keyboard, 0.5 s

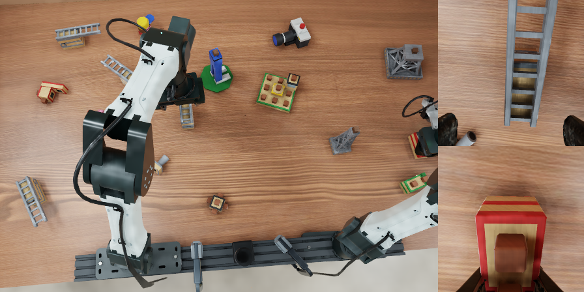R 521 848 259, -3 100 -3, 99 3 12, 31. L -107 789 364, -1 100 -2, 99 1 15, 68. Camera 883, -1 95 31, 100 1 0

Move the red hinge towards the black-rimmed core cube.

R> a42 r32 w35 q8 j1 x16 L> a55 r18 w5 i1 q8
